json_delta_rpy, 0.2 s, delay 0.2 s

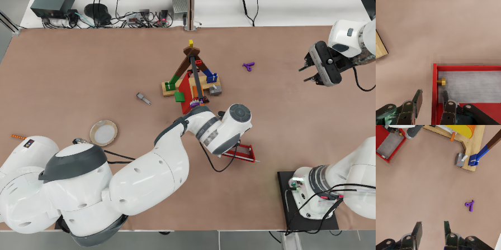R 337 -382 394, 28 12 -95, 86 41 31, 32. L 171 -136 62, -3 1 -100, -22 -98 0, 31. Camera -53 19 934, 35 1 -94, 0 -100 -1

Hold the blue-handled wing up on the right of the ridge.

{}
